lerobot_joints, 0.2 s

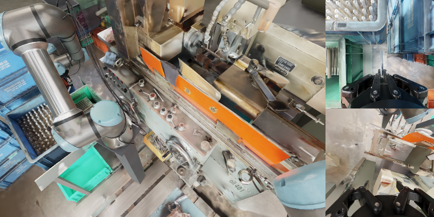R joints 44 -126 110 -95 -71 -42, 375 -505 723, 47 -1 -88, 1 100 0, 88. L joints 149 -39 101 -151 -90 77, 198 1032 126, 0 0 -100, 31 95 0, 11. Camera -227 57 1160, 46 26 -85, 49 -87 0
{"right_j1.pos": 44.2, "right_j2.pos": -125.6, "right_j3.pos": 109.9, "right_j4.pos": -95.0, "right_j5.pos": -70.8, "right_j6.pos": -41.6, "right_grip.pos": 100, "left_j1.pos": 149.3, "left_j2.pos": -39.1, "left_j3.pos": 100.6, "left_j4.pos": -151.3, "left_j5.pos": -89.9, "left_j6.pos": 77.4, "left_grip.pos": 13}

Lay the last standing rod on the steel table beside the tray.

{"right_j1.pos": 44.2, "right_j2.pos": -125.6, "right_j3.pos": 109.9, "right_j4.pos": -95.0, "right_j5.pos": -70.8, "right_j6.pos": -41.6, "right_grip.pos": 100, "left_j1.pos": 149.5, "left_j2.pos": -37.6, "left_j3.pos": 100.6, "left_j4.pos": -152.8, "left_j5.pos": -89.8, "left_j6.pos": 77.6, "left_grip.pos": 0}
